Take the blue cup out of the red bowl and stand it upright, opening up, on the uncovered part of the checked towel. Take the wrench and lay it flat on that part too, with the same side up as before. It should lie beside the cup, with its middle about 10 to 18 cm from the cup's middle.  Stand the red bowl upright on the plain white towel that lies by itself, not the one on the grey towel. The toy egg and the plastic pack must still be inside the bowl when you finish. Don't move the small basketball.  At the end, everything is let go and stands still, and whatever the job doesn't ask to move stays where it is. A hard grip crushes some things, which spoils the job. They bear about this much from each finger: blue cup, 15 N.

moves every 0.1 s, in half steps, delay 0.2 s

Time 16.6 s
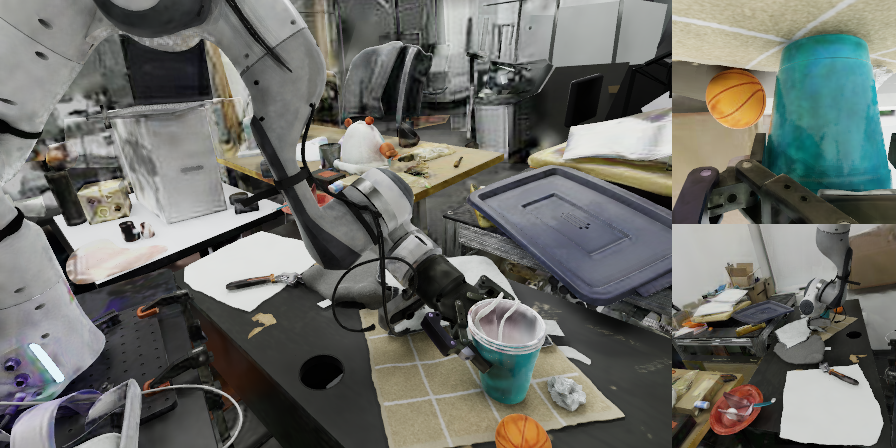C525 R551601348555539426581497559088e445481385

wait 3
R488502503
R474504504
R465504516
R456504528
R449496544
R442490555
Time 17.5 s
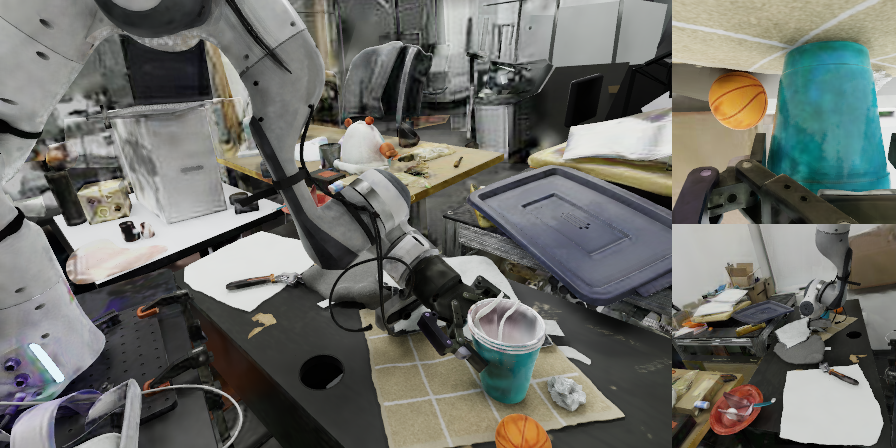C525 R550602349555539426581498559088e445481386

R424464572504502500500
R407440587505504501500
R380428600510496513460
R361424607513488522460
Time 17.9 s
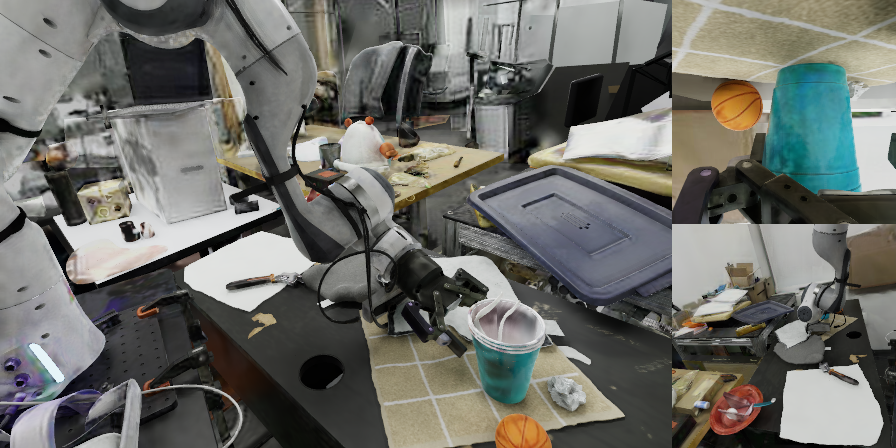C525 R545602359557538427579499561088e442479390

R339436602516474539460
R325448593519464552467
R318462589523458559476
R316466585523454563486
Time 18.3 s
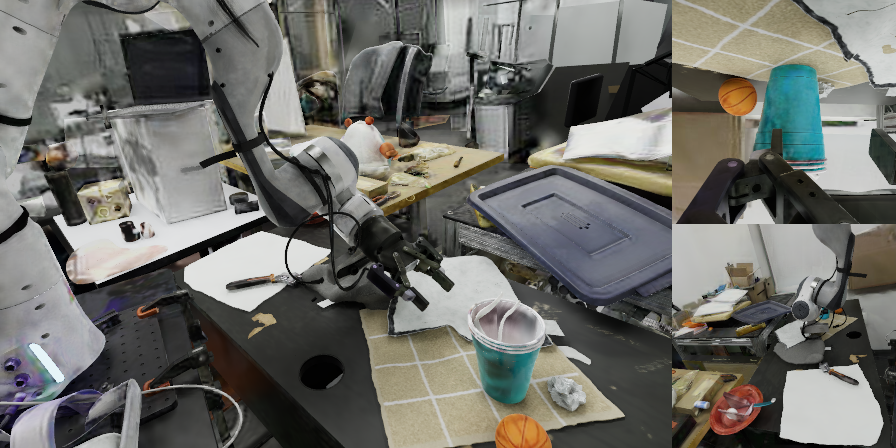C525 R528595380560549437570506571056e430464390

R316470590523452563495
R319472590523452563500
R323478593523452563500
R327482592525452562500
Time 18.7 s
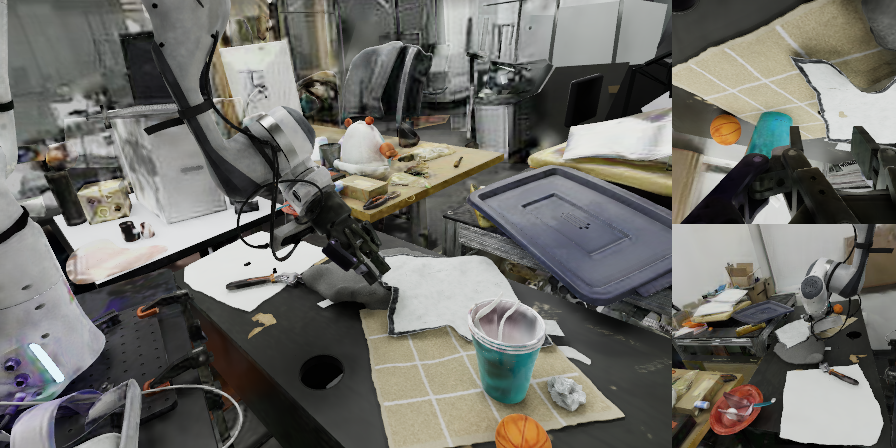C525 R507593394556570455550515585041e417452385

R331488592524450560500
R336492592526450559500
R339496593525450557500
R344498594526450556500
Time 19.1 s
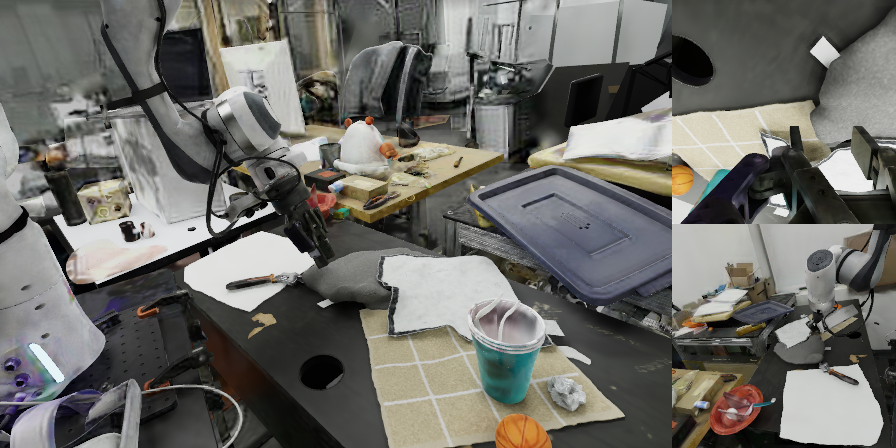C525 R483593410538589475521518596041e406445380

R360498585525454550500
R373498577522456545500
R403496560520466534500
R427494545516474523500
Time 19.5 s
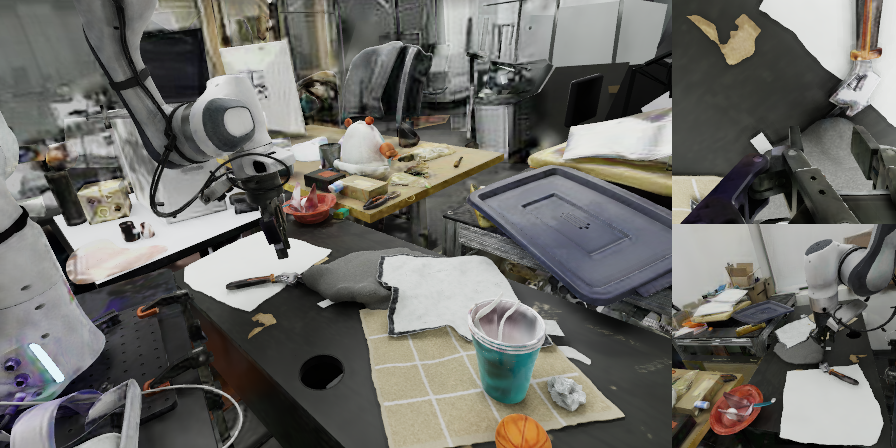C525 R458595427510599493489509599041e399443380

R459490522510486513500
R481488504506494506500
R492488495
R496488493
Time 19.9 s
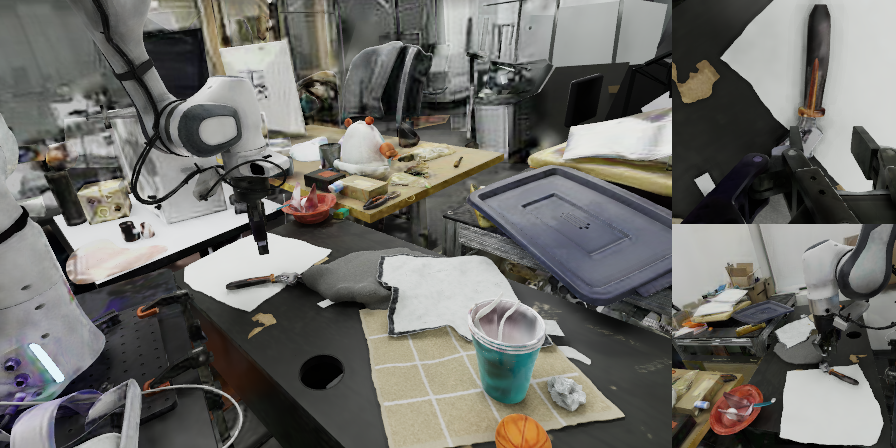C525 R449596433500600499477501597041e398442381

R498488492
R499486494
R499486494
R500488496
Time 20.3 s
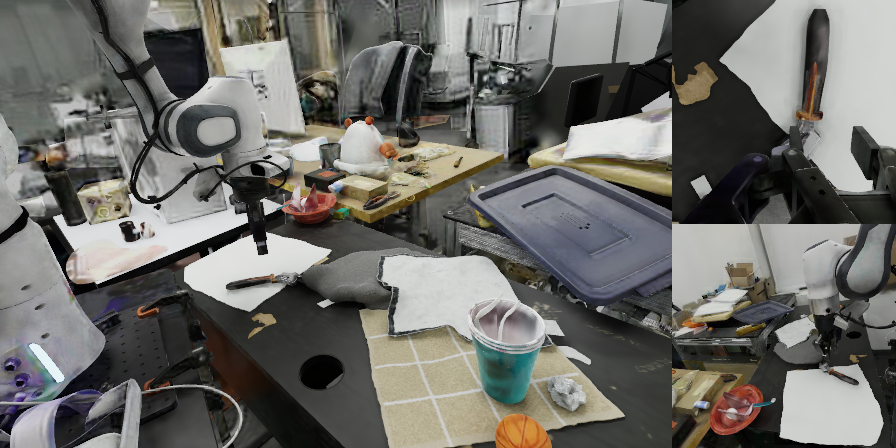C525 R449596433499600500477500597041e397442381

R498492497
R499496498
hold
hold
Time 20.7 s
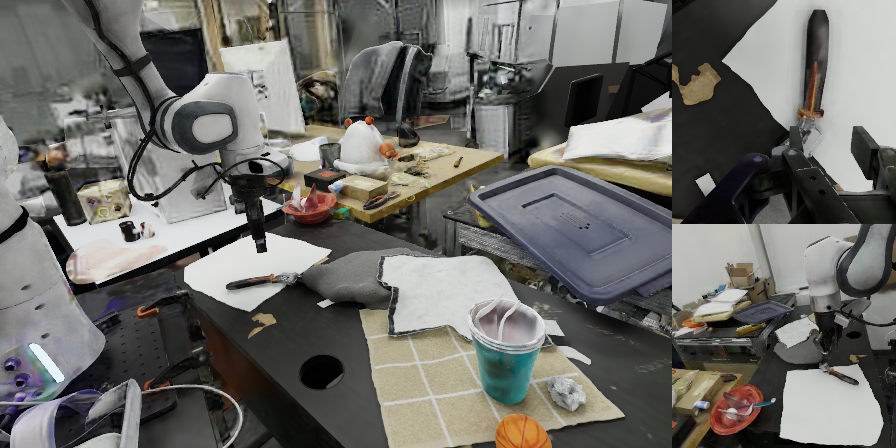C525 R449594432500600500478500597041e395442380

R499504503
R499504503
R499504503
R501504502
R501504502
R501504502
R501504502
R501504502
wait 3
R502500503
R504500502
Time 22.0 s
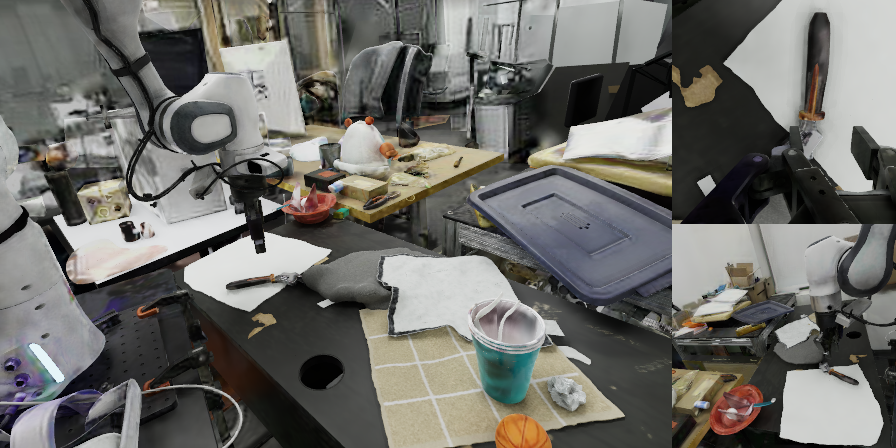C525 R448595432499600500478500597041e396442380

R504500502
R499514503499502498500
R495530503499504498500
R489558502501508497500
R487580501501512497500
R487588498500512500500
R486588496500510500500
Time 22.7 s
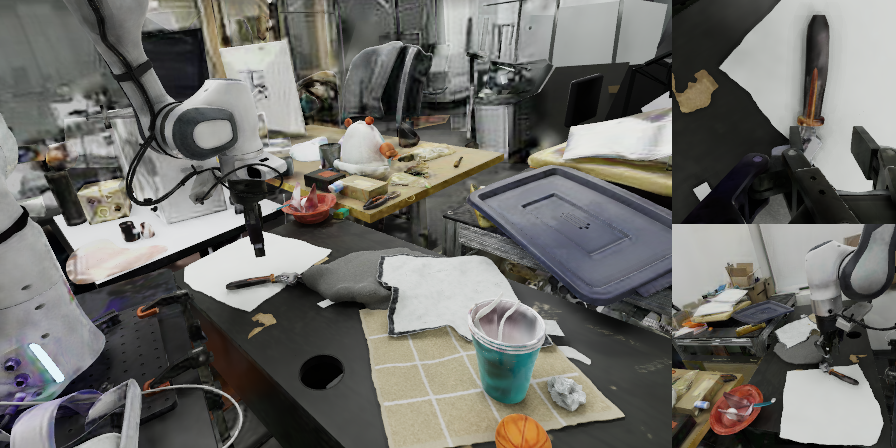C525 R448598432500600500479500598041e399443382

R493576500500508500500
R499566503
R506556506
R506550506
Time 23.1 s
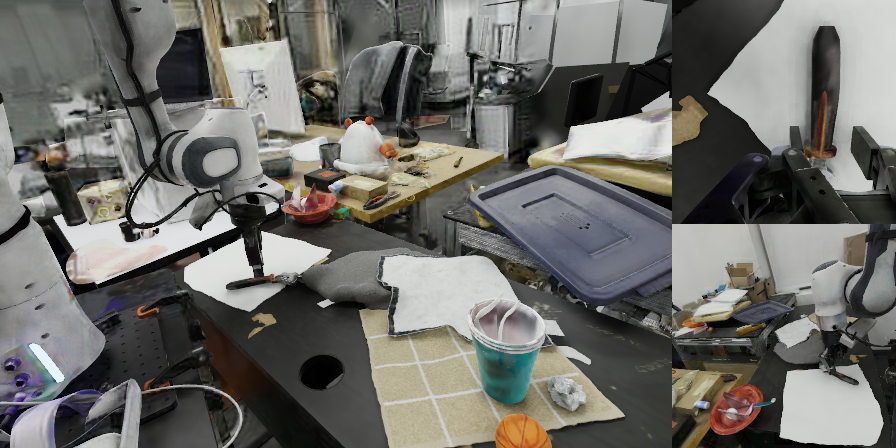C525 R445611431499600500482500598041e409449389

R506534506
R505520504
R505508504
R504502502
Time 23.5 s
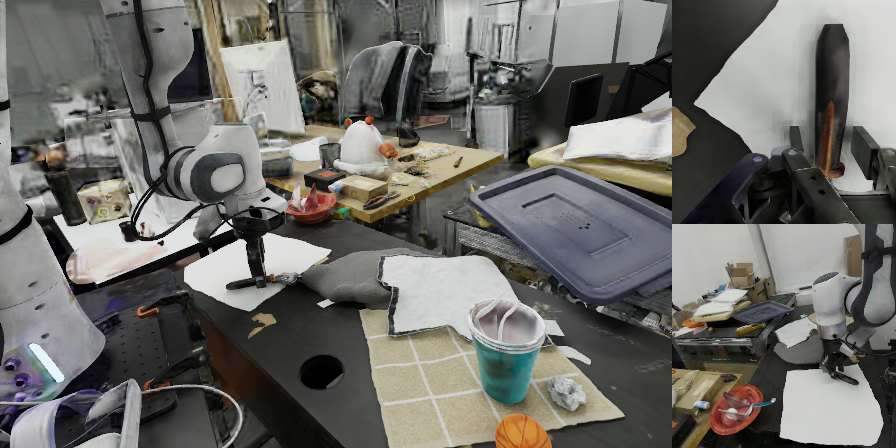C525 R445617432498600499483500599041e413452393

hold
hold
hold
hold
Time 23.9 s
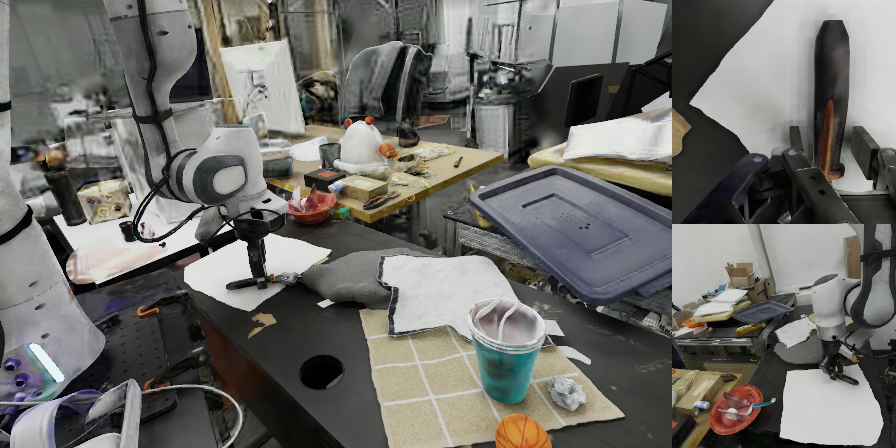C525 R446617432499600500483500599041e414453394

hold
hold
hold
hold
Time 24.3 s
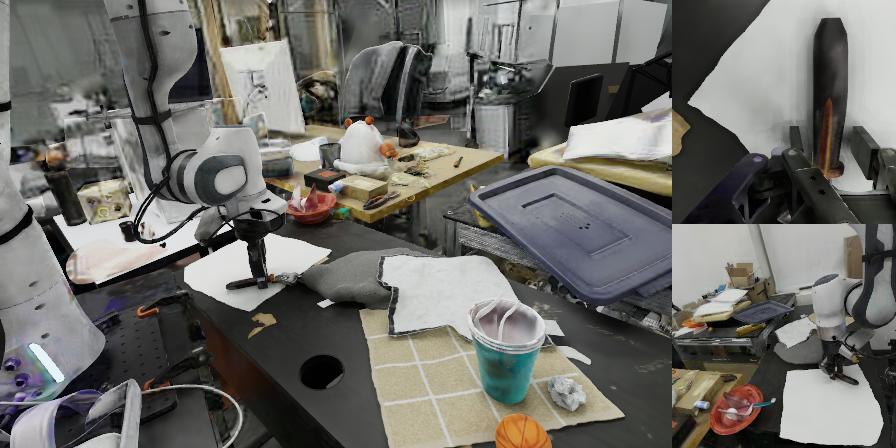C525 R446617432500600500484500599041e414453394

R499500498500500500460
R499500498500498500460
R499500498500498500461
R499500498500500500471
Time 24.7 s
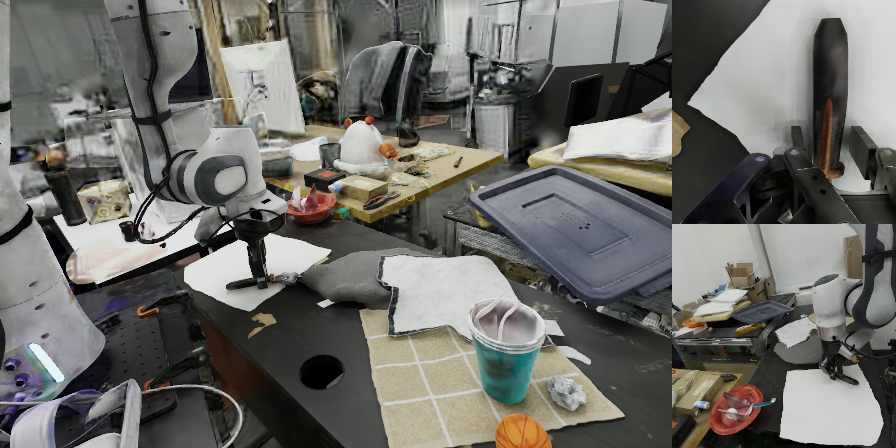C525 R446617432500600500484500599034e414453394

R498500497500500500478
R498500497500500500478
R498500497500500500478
R498500497
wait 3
R498480497
R498460497
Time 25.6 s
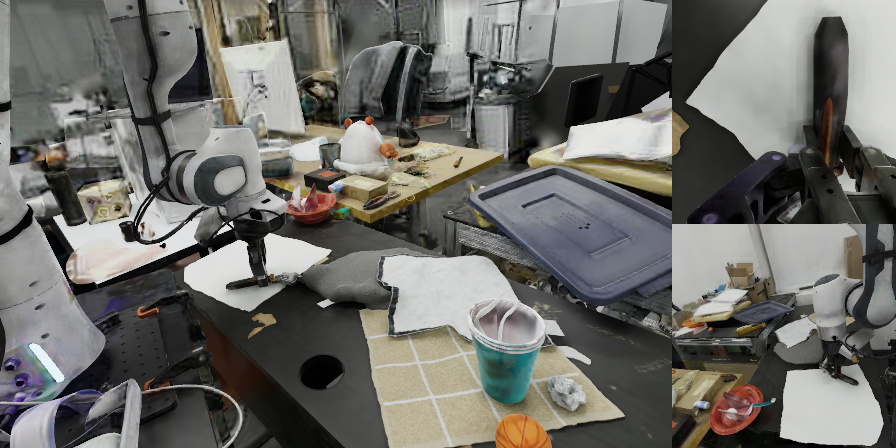C525 R446617432500600500484500599022e414453393

R506430490498504501490
R516400484500508500490
R552390451499524498490
R580390418499536498490
R602406389499550498490
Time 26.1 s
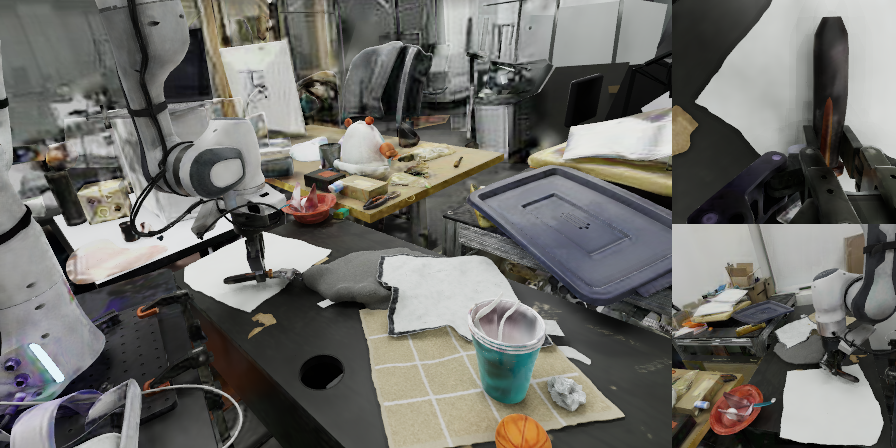C525 R446612431499600500488500599022e411450389

R611420377502556499490
R616434374502560499490
R619442374503560501490
R625450380501560502490
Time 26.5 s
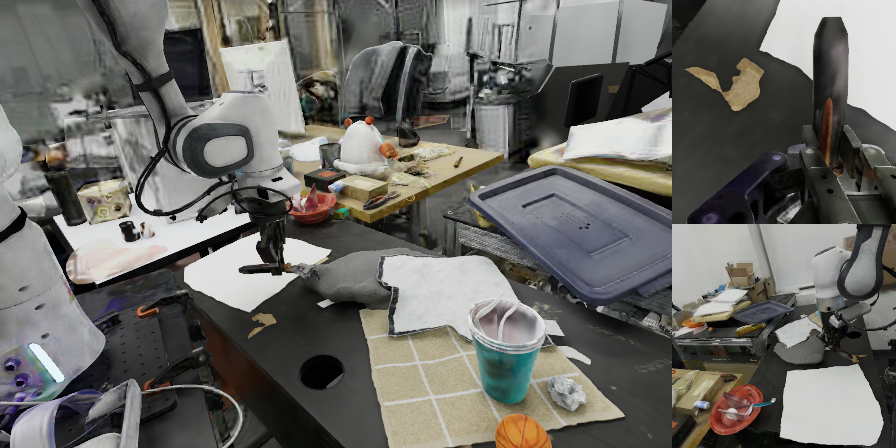C525 R461601416501600499513501599022e404444379

R629454385503560501490
R631462388503560501490
R632472390504560502490
R635484390504558502490
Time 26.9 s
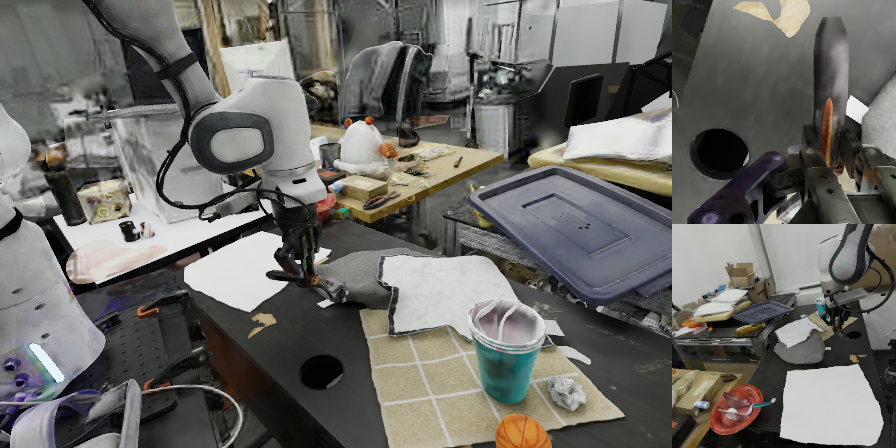C525 R478595395501600499543501590022e405444373

R640494390505558504490
R642500391505558504490
R645504392505558504490
R630528410504550502490
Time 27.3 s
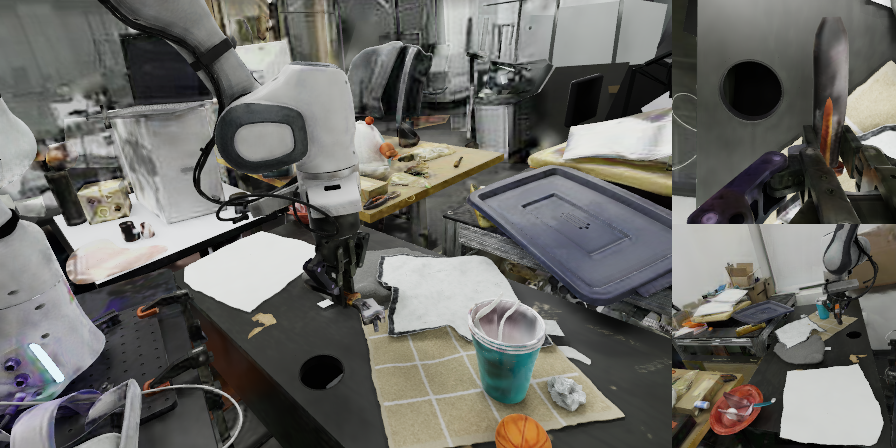C525 R495592375502600498567500574022e411446370

R614552426504544502490
R580566462505528504490
R555572491506518503490
R537550508506510503490
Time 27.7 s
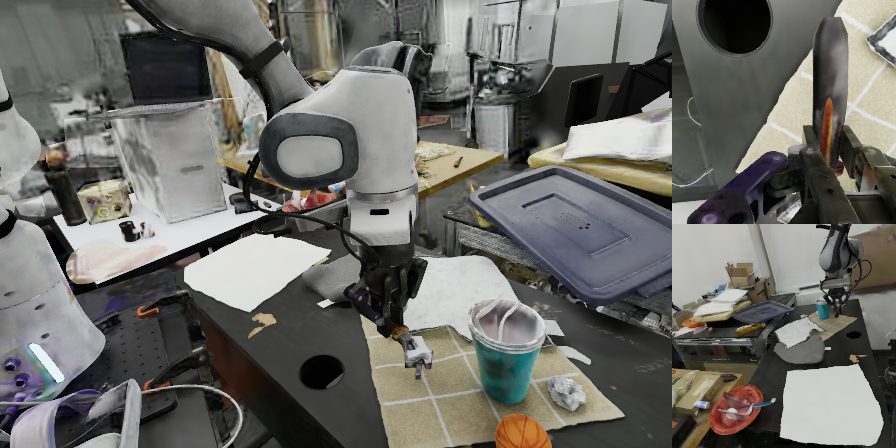C525 R511596358501600497583501556022e422453368

R532524516506506499490
R529504518508504498490
R527492519507504496490
R526488520507504496490
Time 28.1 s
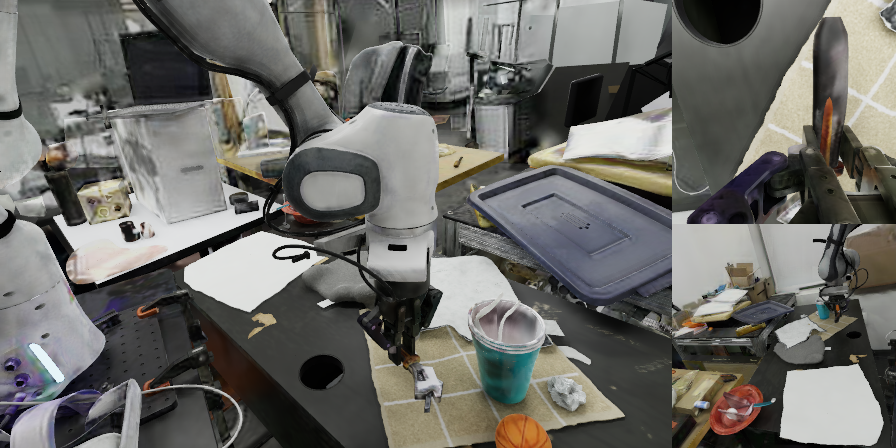C525 R513605356498600497585503553022e430459368

R523490519508504498490
R518492515506502499490
R510496508
hold
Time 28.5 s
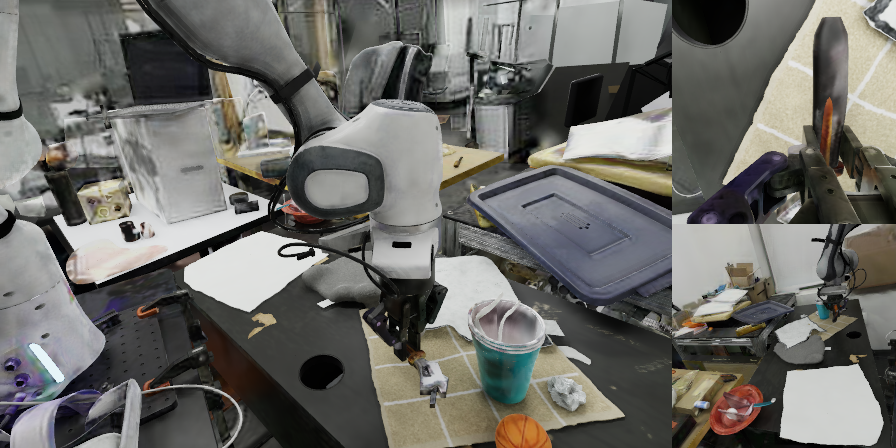C525 R516604357500600498586501552022e430459368

R497502499
R496502500
hold
hold
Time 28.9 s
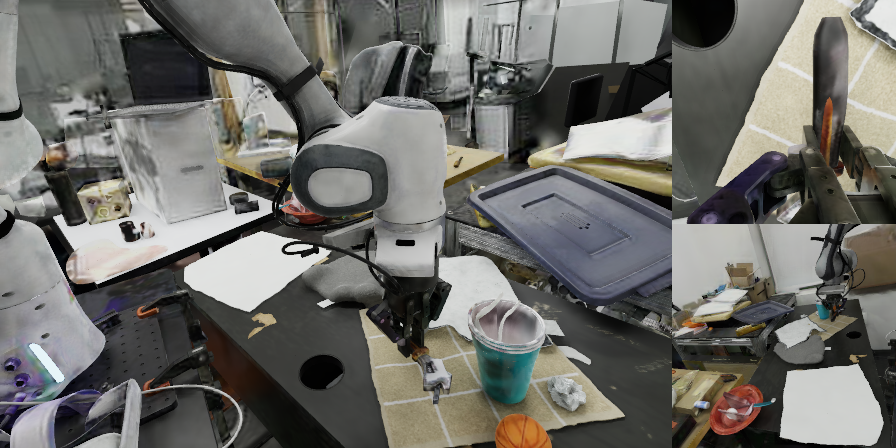C525 R517603358500600500586500551022e431459367

hold
hold
hold
R500514500
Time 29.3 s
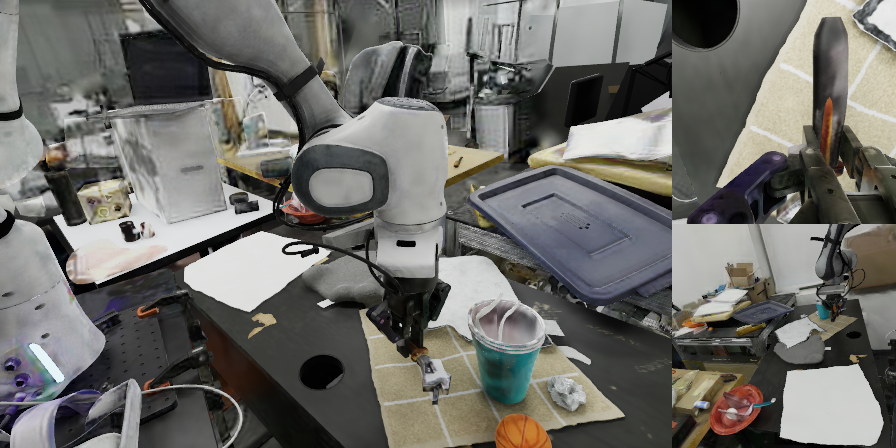C525 R517603358500600500586500551022e431459367

R500530500
R500544500
R503554498
R508552498
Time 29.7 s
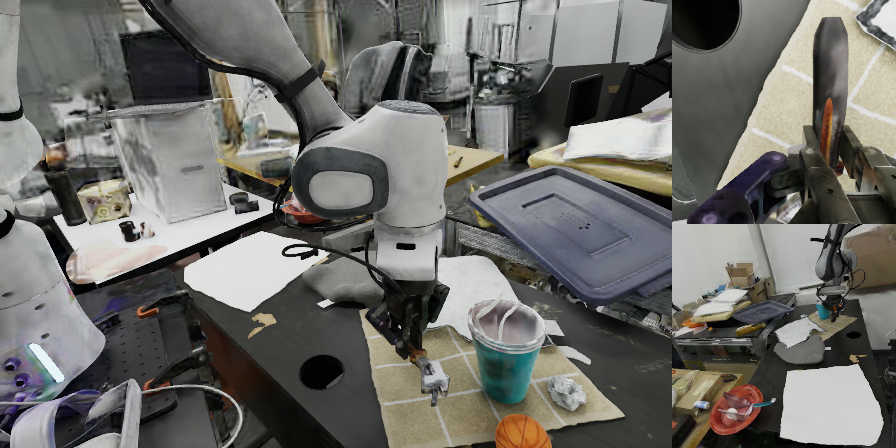C525 R516606358498600500586502552022e432461367

R510548497
R511542498
R511536498
R511524498
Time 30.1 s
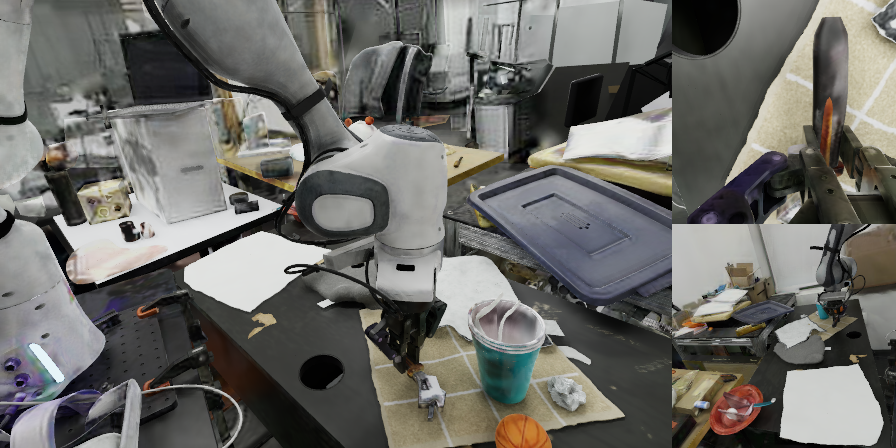C525 R515613358497600500586502552022e436464368

R511514498
R510506497
R510502497500500493490
R506502499
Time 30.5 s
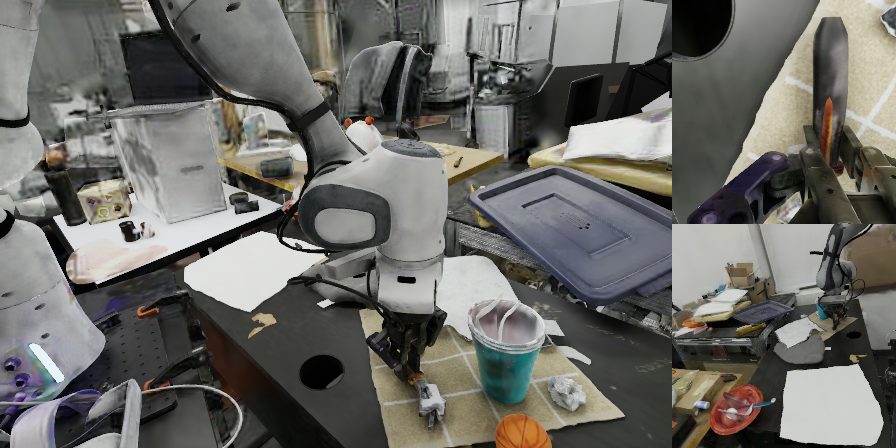C525 R516616358498600500586502552022e437466368

hold
R496502500
R494500501
R494500501
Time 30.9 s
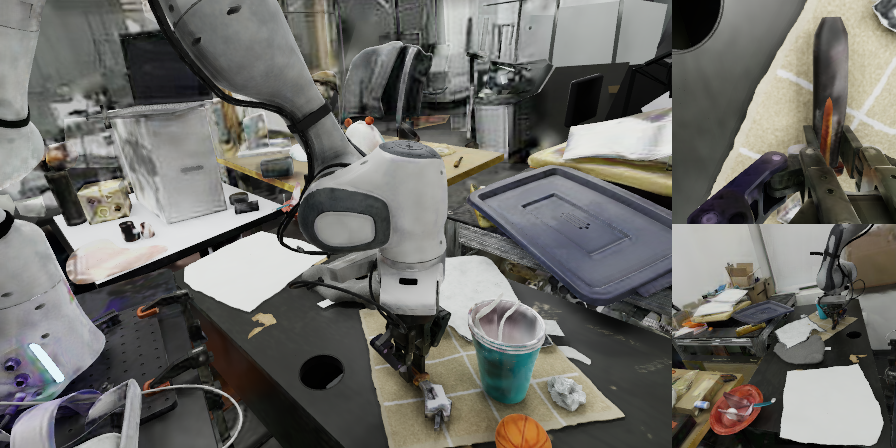C525 R517616358500600500586500552022e438466367

R494498501
R496498500
R496496500
R497496499
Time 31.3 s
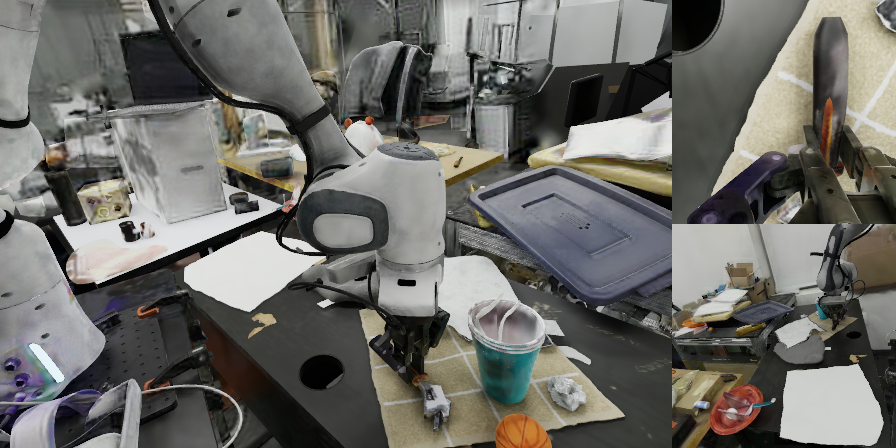C525 R517616358500600500586500552022e438467367

R497496499
R498494501
R500494500
R500494500
R498496501
R497496499
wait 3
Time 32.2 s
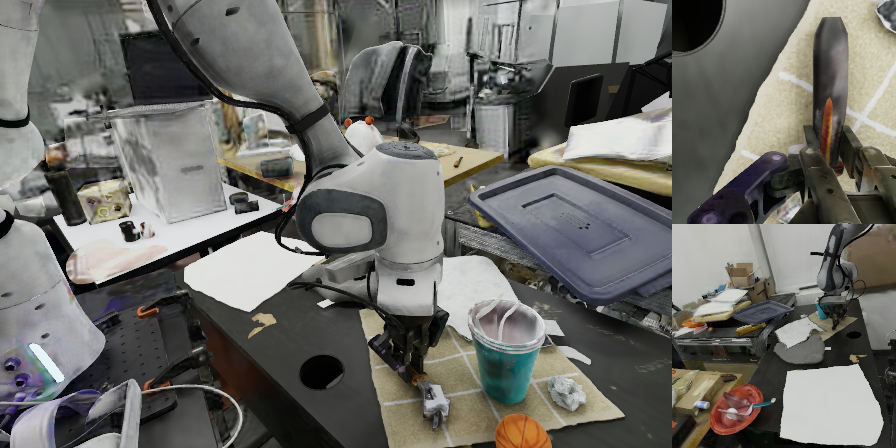C525 R517616358501600500586499552022e438466367

hold
hold
R500502500499500503514
R500500500499500503514
R500500500499500503515
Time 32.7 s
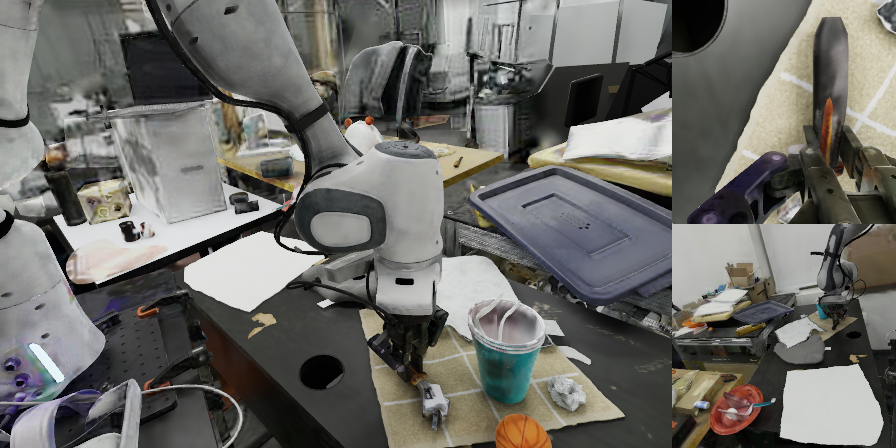C525 R516616358501600500586499552022e437466367

R500502500499500503508
hold
R499504498
R502504499
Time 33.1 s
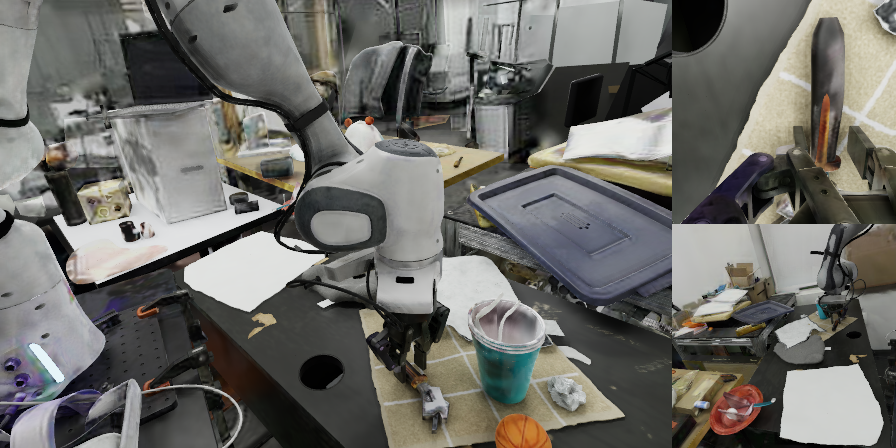C525 R516615358500600500586500552036e437466367

R503504498
R504504500
R504504500
R504504500
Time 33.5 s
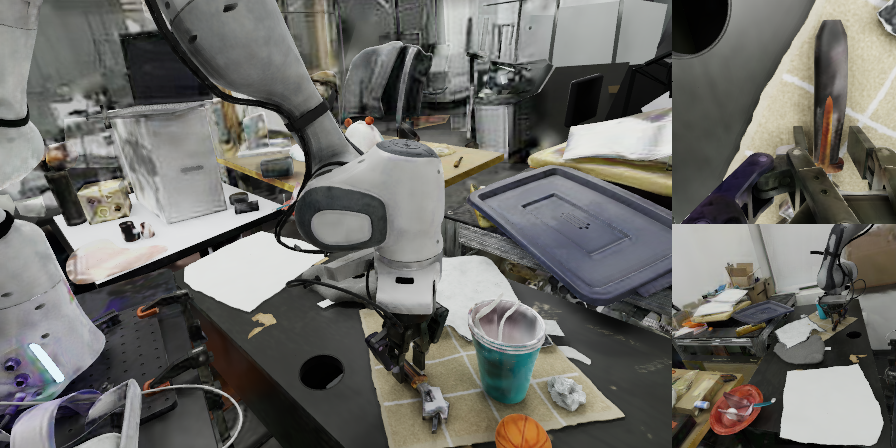C525 R516615358500600500586500552036e437466367

R502484499
R502464499
R500428500
R498394501
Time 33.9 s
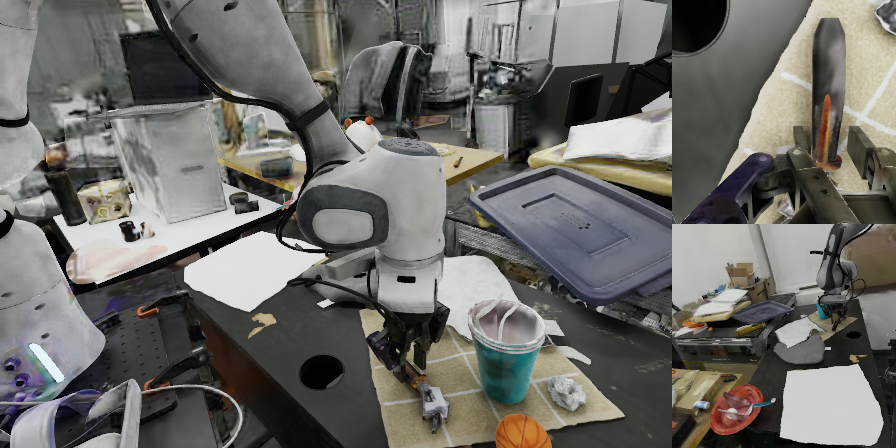C525 R517615358499600500586500552036e437465367

R489362532507490496500
R477344560513480495500
R456376611527460491500
R439416652538444489500
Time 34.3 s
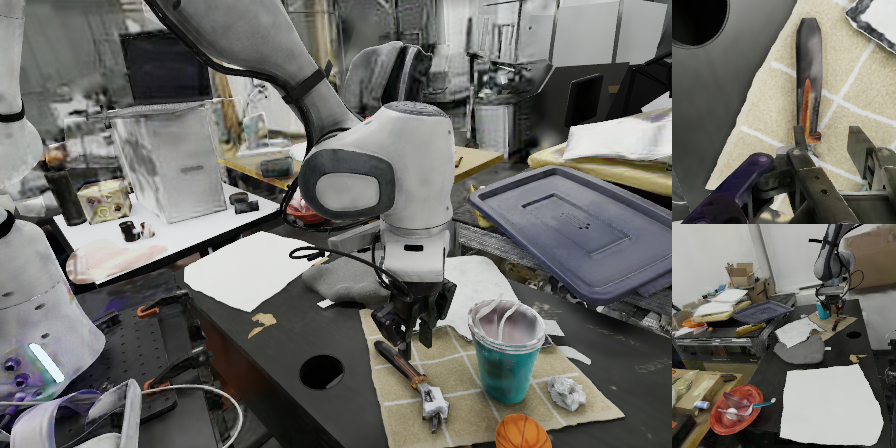C525 R519602360500600502585499553036e431460368

R430460676545434490500
R428486677547432489500
R433498674546432487500
R440498674547432486500
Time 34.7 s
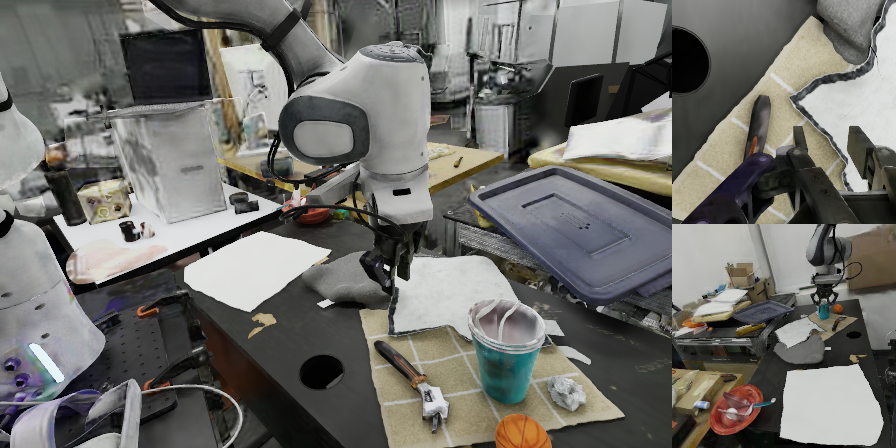C525 R514589383501598520567484573036e421452368

R445498674545434485508
R451502677545436485508
R457508679543440486506
R463512682541442487500
